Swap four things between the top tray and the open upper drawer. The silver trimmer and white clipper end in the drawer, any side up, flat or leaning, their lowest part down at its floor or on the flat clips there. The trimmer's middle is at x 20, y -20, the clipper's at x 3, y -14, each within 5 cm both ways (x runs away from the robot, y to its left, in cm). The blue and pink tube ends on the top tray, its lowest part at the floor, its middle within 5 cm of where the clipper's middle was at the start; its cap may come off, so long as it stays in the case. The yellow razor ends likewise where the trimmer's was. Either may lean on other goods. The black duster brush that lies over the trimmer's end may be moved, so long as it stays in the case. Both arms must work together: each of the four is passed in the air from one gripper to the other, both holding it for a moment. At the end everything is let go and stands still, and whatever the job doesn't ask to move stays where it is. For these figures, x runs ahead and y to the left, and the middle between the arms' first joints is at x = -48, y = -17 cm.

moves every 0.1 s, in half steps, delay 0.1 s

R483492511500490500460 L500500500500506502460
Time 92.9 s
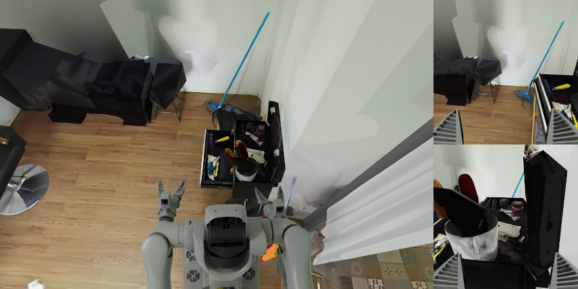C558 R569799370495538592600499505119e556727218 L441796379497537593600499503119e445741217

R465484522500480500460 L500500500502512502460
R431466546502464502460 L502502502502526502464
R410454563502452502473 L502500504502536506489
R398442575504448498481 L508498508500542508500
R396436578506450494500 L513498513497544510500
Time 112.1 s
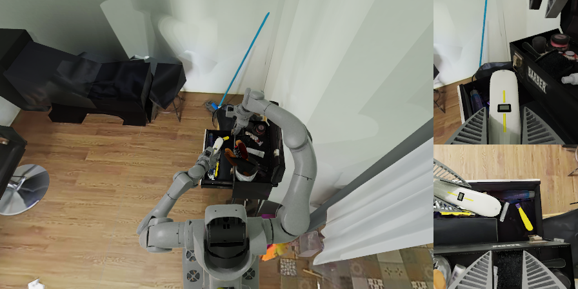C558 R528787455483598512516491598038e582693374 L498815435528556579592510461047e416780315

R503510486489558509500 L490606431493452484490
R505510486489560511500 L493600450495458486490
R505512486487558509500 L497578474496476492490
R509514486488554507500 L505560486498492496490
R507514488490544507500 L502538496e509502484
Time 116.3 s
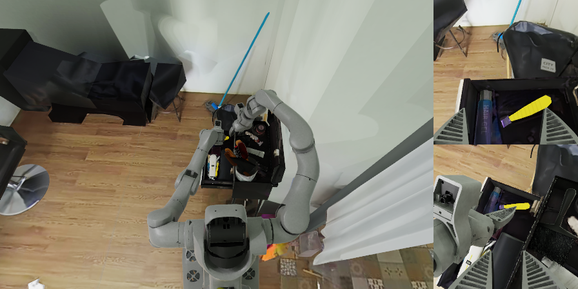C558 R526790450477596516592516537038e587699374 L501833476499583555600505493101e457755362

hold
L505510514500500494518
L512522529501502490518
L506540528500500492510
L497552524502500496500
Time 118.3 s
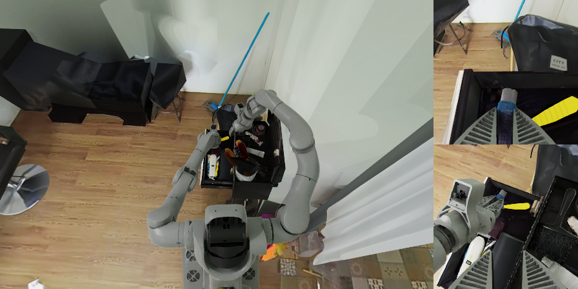C558 R526790450477596516592516537038e587699374 L495847480499583556600503496019e455750365

L496502502500500502494e500494504
L496500502500500502494
L496500500500500500504
L496500500
L496504498
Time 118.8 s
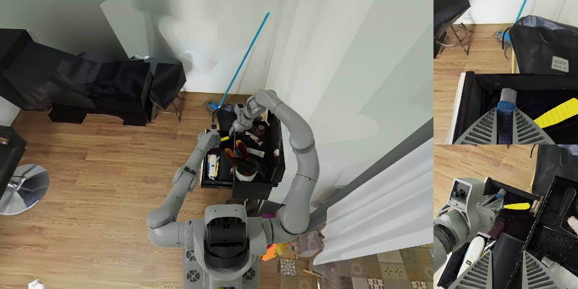C558 R526790450477596516592516537038e587699374 L495847481499583556600504496018e455749365

L500504496
hold
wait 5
L500480500
L502458500
L506434500503498490500
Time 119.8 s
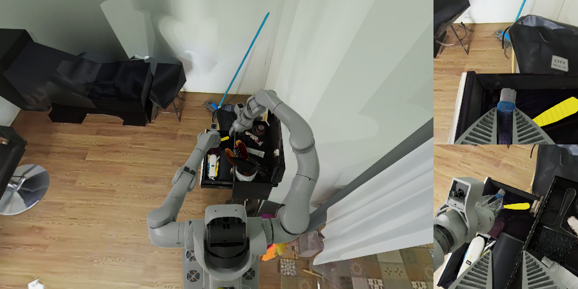C558 R526790450477596516592516537038e587699374 L495845480499583556600504496018e454751365

L510422499501496482500
Re492486500 L506434496504492464500
Re492484500 L508448494507490448500
R488492501 L501464488507488446500
R492500500 L507464484507488444500
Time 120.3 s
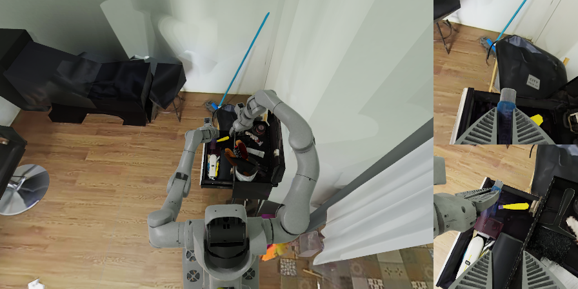C558 R526790450477596516592516536038e586698374 L498827480520578559597474502018e445762357

R490502501 L513458481509488444500
R488502501500498500500 L511456481513488445500
R484502499 L515448479515486445500e485566413
R482504499498496500500e478488503 L513446477517484445500
R478504501498496502500e476488505 L511442475519482447500
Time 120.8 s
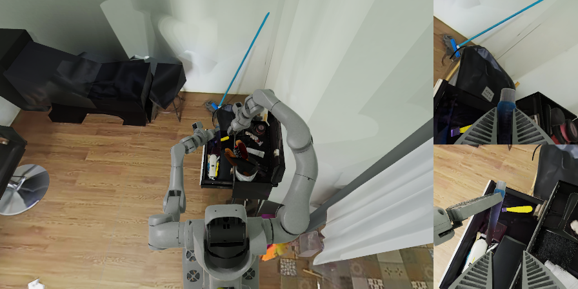C558 R523789450476596516591517537038e584697374 L503812476548553570571430504018e440778338

R478498505502496500500 L514442471519482447500
R484498505 L520440469519484445500
R490500503502496500500 L516442471517484447500
R494500504 L509460478512486463500
R494502502 L505474486507490474500
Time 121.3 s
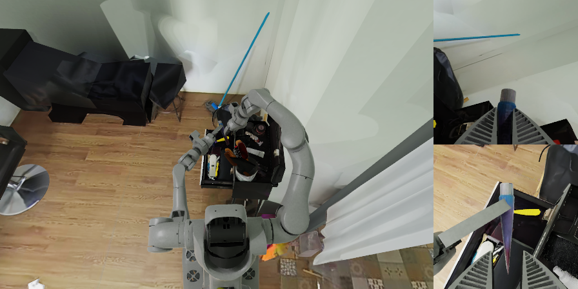C558 R518789451474595516590517540038e580696375 L508796469554517582534406497017e446789318

R498504500 L500486496503494488500
R500504498e492490500 L496496500e492500496
R502504498 L494498504e488500499
L488504503
L490502503
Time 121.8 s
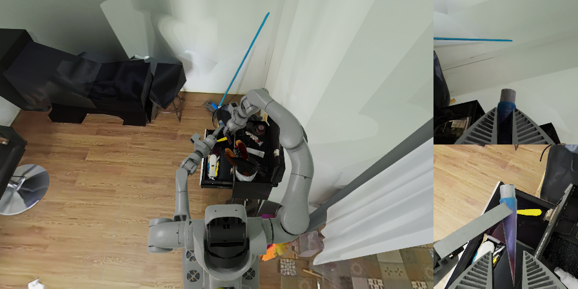C558 R517790451475595516590517541038e579696375 L509793468553510584526404495017e447791313

L492502504
L494502504
L496502502
hold
hold
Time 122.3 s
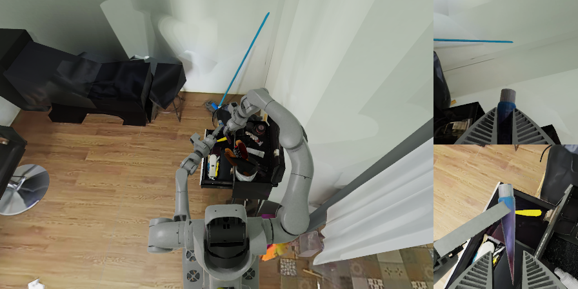C558 R517789451474595516590517541038e579696375 L509793468553510584526404496017e447791313

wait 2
R498516502502498502500
R496534506502496506500
R496550508502496504500
R490558505
R488548501
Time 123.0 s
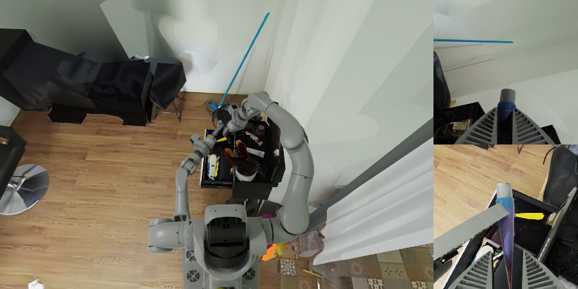C558 R516795453472594517588519543038e581698375 L508793468552510585526404496017e447791313

R490538501
R496522502500498500487
R498512498500498500487
R500506498500500500474
R500506498500500500482
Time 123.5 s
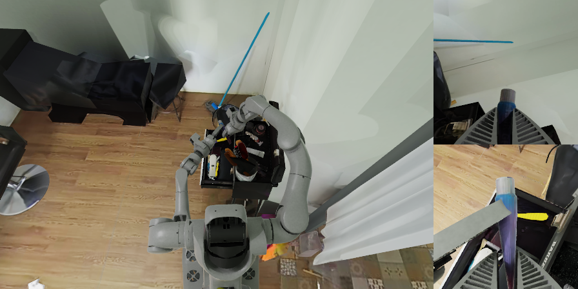C558 R515801454471594517588519543017e579702376 L508793468552510585526404496017e447791313

R500504498498500500495
R500504498
R500504498
hold
hold
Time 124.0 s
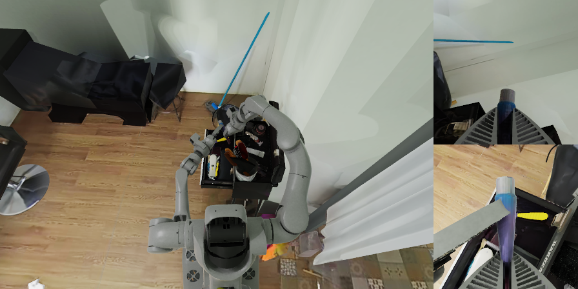C558 R515801454471594516588520543007e579703376 L508794468552511585526404496017e447791313

hold
L500498500500502498525
L500498500500502498525
L502496500500500500516
hold
hold
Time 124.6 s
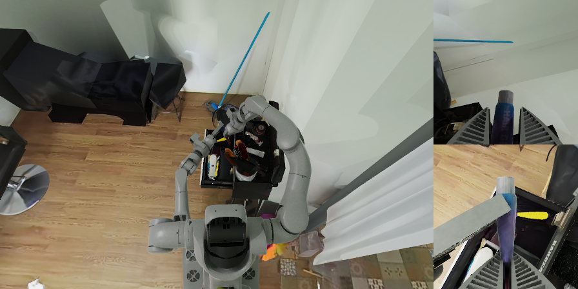C558 R515802453471594516588520543007e579703376 L508793468553510584526404496040e447791313

hold
hold
L487500481
L476498463
L473496446507512514500
L473496440514524529500
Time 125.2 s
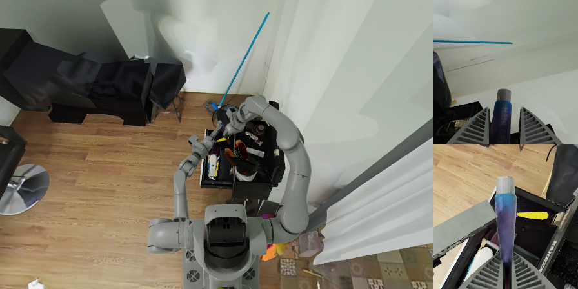C558 R515802453471594516588520543007e579703376 L506792464553510584527404495040e445791311

R516490501500496498500 L482494463520532537513
R532480502500494494500 L497496484522536541513
R568484500501488488500 L498494496521536547507
R596494495501482484500 L496492500521536547500
R613512480497476482500 L496492502524536545500
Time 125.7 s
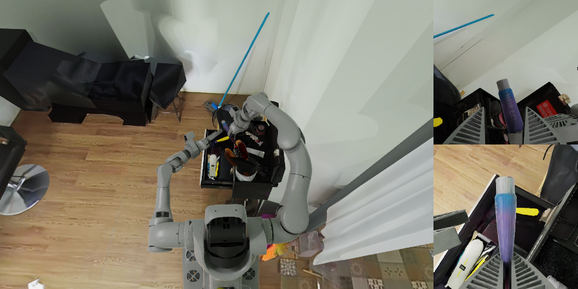C558 R524800453476596514586514550007e580701376 L505791456571518568551420468052e424783318

R614522470495470482500 L492492504524534545500
R607536456493464480500 L490490503524534545500
R595542449491460479500 L490488505524534545500
R583552438489454479500 L486486507524534545500
R574558434487450479500 L485482509524534545500
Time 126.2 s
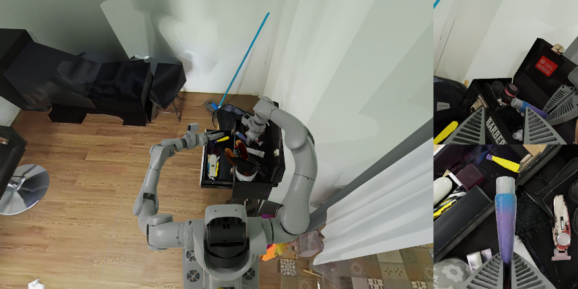C558 R553810442492600503568503574007e587698373 L507792454580536548560452436052e409764337

R551564443489458483500 L485476513526534543500
R534568456491466487500e510524501 L489470515528534542500
R515564475494482494500e506538504 L489472513528534542500
R501558484496496500500 L493470514528534542500
R500542498 L493470514526532541500
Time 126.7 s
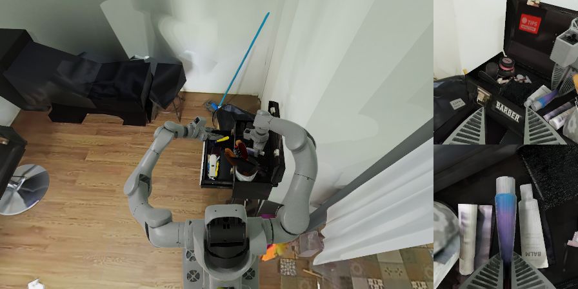C558 R564825432505600495545503589007e590701373 L506792453574559531547488412052e406741352

R500530502 L497470512526532539500
R498516504502498500519 L497472512520526529500
R498506504502498500519 L499474510515518521500
R498502502500498502512 L502484506507508510500
L502488504
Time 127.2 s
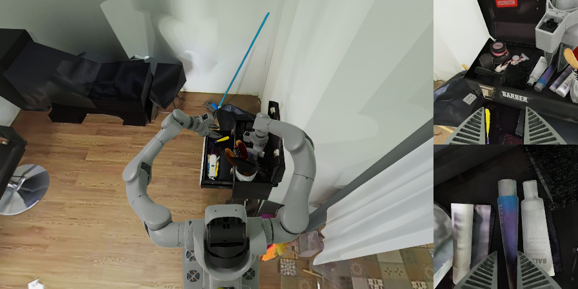C558 R564829432505600495545503589024e589704374 L505789454563573527527512404052e409727360

L500496502
hold
hold
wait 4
R500480500
R500458500
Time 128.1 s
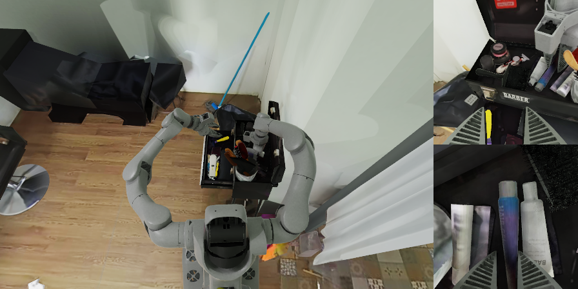C558 R564829432504600494544503590025e589704374 L505788455563573527526513404052e409726360

R496434528509506490500
R495422554517510483500
R487436593527518481523
R491456622533526480523
R507482621528530496512
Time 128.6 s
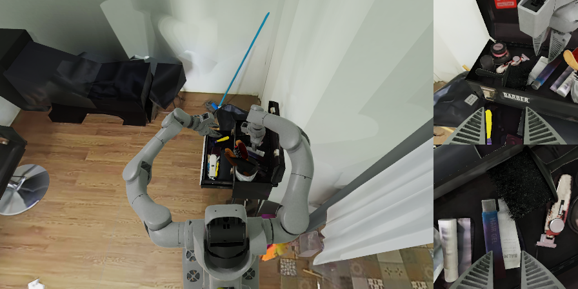C558 R563815445514599507553486584040e583700375 L505788455562573527526513404052e409726360

R518500611523528513500
R524516579515520517500
R516530545507512516500
R503522516501504510500
R502508504
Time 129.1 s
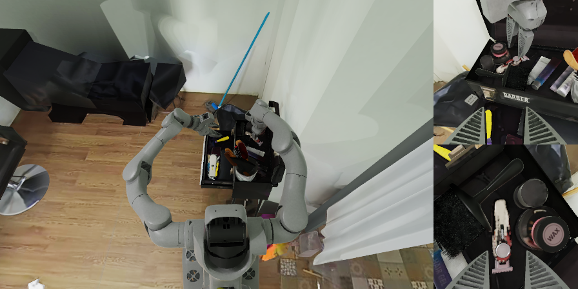C558 R567817466509598519568480571046e578710377 L505788455562573527526513404052e409726360

hold
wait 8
R494514502504498502500
R488528501506496504500
R492538496504498504500
R498544496
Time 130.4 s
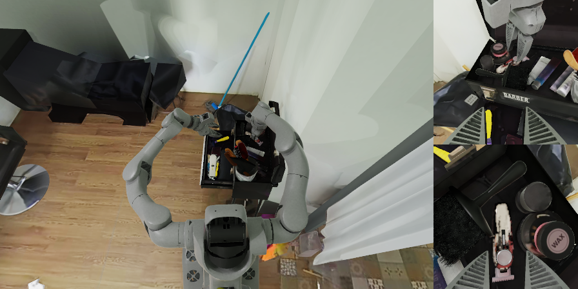C558 R565820466506597522567480572046e581712376 L505788455562573527526513404052e409726360

R500538496
R498530496
R498524498
R498522498
R500514500500502502494
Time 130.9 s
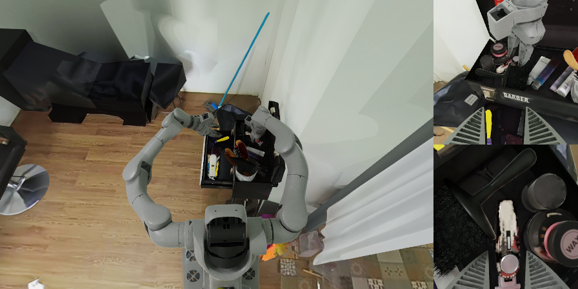C558 R566828466506597522567480572046e581716376 L505788455562573527526513404052e409726360

R502508502500502502494
R502504502500500500480
R500504500498500500484
R500504500498500500490
R502504498500500500490
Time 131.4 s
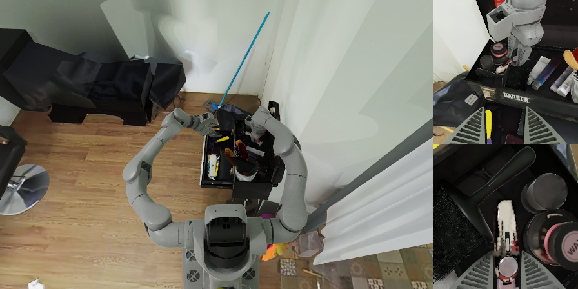C558 R566829467505597522567480571034e581718376 L505788455562573527526513404052e409726360

R502504496500500500491
R502504496
R502504496
R502504496
R502504496
R502504496
R502504496
R502504496
R502504496
R502504496
R502504496
R504500494498510500490
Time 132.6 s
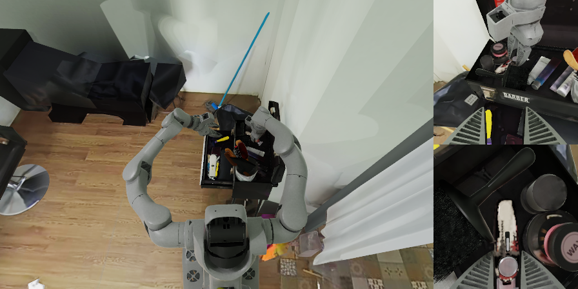C558 R565829467505597522567480571034e581717376 L505788455562573527526513404052e409726360

R508496494498520500490
R506460496500522500490
R506428496500518500490
R498406500502500498490
R488404503504486498490
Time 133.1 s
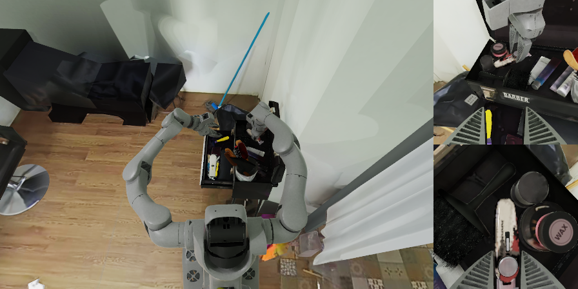C558 R566820466507598521575481563034e580714377 L505788455562573527526513404052e409726360

R460422502506466498490
R434442500508450496490
R412456495508442498490
R410460495508440498490e521466489
R414466495508442500490e525478487
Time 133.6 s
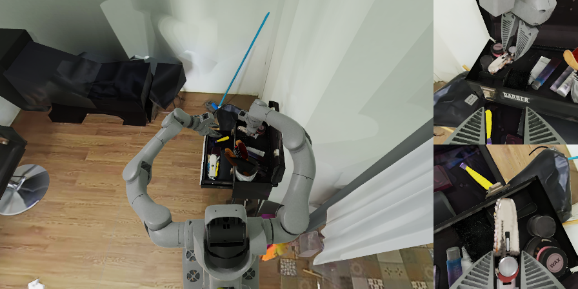C558 R552806465501596528546475585034e586699374 L505788455562573527526513404052e409726360

R416476491506444504490
R426482490508442508490
R434484490507442510490
R442486491505446512490
R444486491505446512490
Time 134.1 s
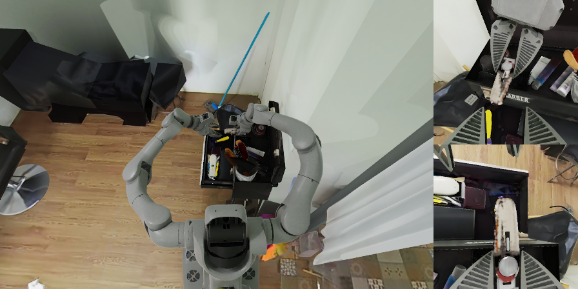C558 R532801463480593529500470595034e592696371 L505788455562573527526513404052e409726360

R458490494506462506490
R470496492502478502490
R484500495500490500490e502516502
R494502498e504514500
R506508498
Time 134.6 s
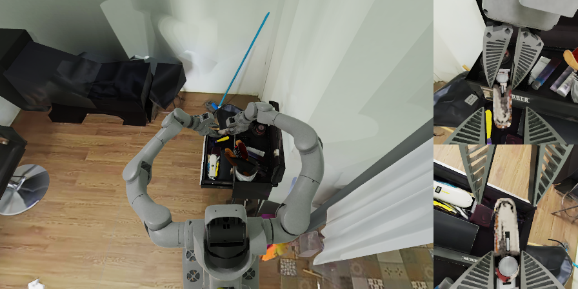C558 R522798462469591526477466591034e594698371 L505788455562573527526513404052e409726360

R508506498
R506504498
R506504498
R506504500
hold
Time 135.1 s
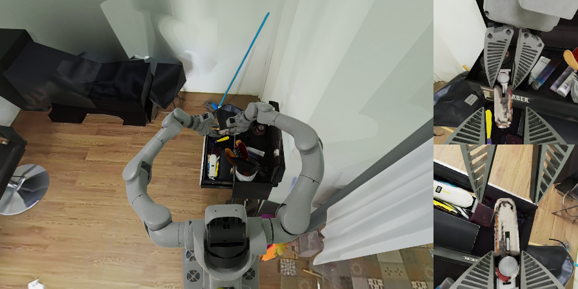C558 R523799462469591526478466591034e595699371 L505788455562573527526513404052e409726360

hold
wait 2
L512512507502500498500
L521526513
L531542516504500498500
L537548518
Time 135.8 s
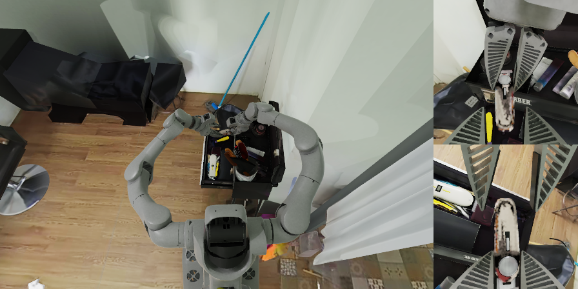C558 R523799462469592526478467592034e595699371 L508791457563572528526514404052e411728361

L531542512
L526528509
L512514505500500500494
L504508502500500500494
L500504502500500500474
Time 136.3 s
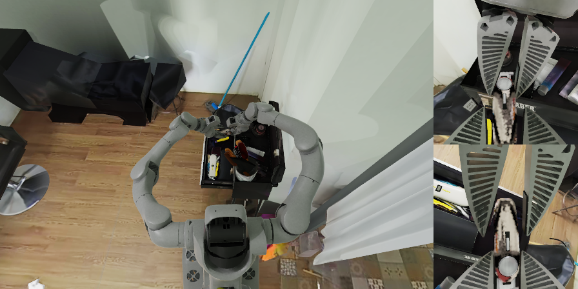C558 R523799462469592526478467592034e595699371 L514797459564572528526515405048e416731363

L500504500500500500478
L500504500500498500487
L500502500500498500488
L498502500500500500488
hold
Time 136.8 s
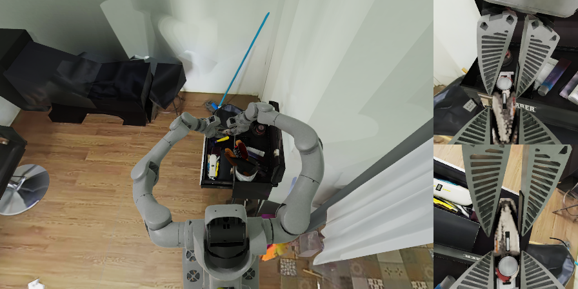C558 R524799462470592526478467592033e595699371 L514798459564572528526515405037e416731363

hold
hold
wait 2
R498498500500500502525
R498498500500500502525
R498500500500500500517
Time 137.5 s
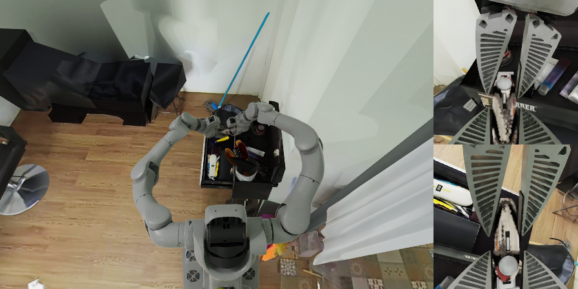C558 R523799462469592526478467592047e595699371 L514798459564572528526515405037e416732363

hold
hold
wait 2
R506486496
R510472493
R520444493502498498500 L490496499500492496490
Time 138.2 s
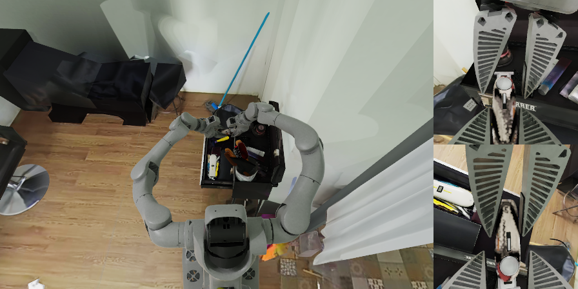C558 R523798461469592526478467592056e595698370 L514798459564572528526515405037e415733362

R528426494504498496500 L478494497498484494490
R526436509508498494484 L462534496497468486490
R521456523509496490484 L452568499497456480490
R515480517504498492493 L456620492487448485490
R506492506e502504500 L475644489480446491490
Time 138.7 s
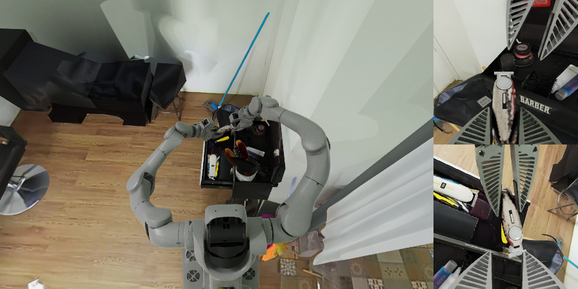C558 R527785463472591529475464590039e598692368 L505802463561564546552512415037e410744354

R504498500e506506498 L497630486478446491490
R506504498 L509610486476446491490
R508504498 L517586485476448491490
R506502498 L521570485478448491490
L525556483481446489490
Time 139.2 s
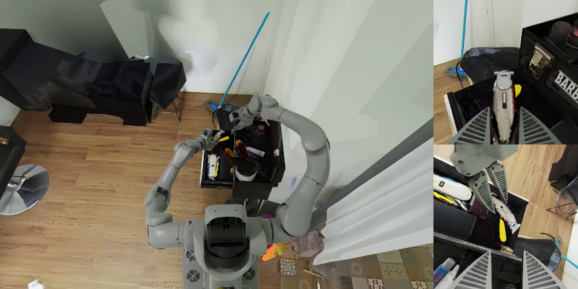C558 R528785463472592529474464590039e598692368 L499827465536570562587498451037e424768345

L531546480481446487490
L531534482483448485490
L529524486485448487490
L525522491489462489490
L528520494492476492490
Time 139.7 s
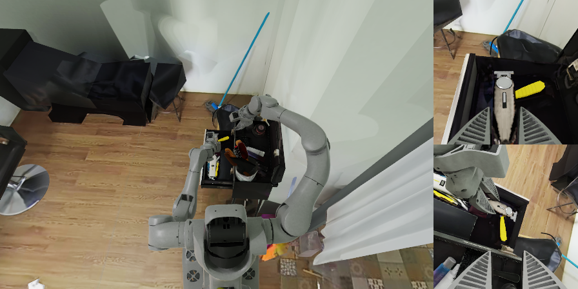C558 R528785463473592529474464590039e598692368 L500836464512576564599486499037e452780338

L510524499498488496490
L508524498e480500503
L502518498500500500514e472498506
L488508501500498502512
L494498504500498502509
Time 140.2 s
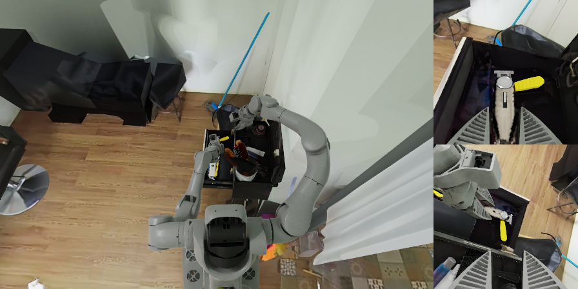C558 R528785463473592529474464590039e598692368 L502842463509577563598483507043e456780338

L504496500
L506496500
L506496500
L504498500
hold
